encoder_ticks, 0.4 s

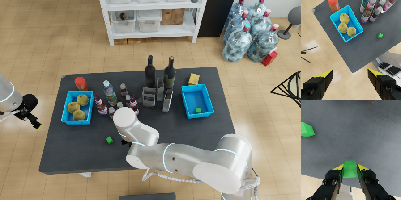R joints 58 -60 -16 113 -19 40 47, 441 57 68, 0 0 -100, 31 -95 0, 30. L joints -14 -3 12 83 47 -7 35, 501 547 316, 0 1 -100, -54 -84 0, 81. Camera 95 -17 1204, 50 -2 -87, -4 -100 0
2710,1365,1862,3329,1831,2508,2578,30,1888,2012,2189,2995,2584,1963,2448,81

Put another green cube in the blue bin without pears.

2661,1478,1792,3338,1795,2456,2471,19,1888,2012,2189,2995,2584,1963,2448,80
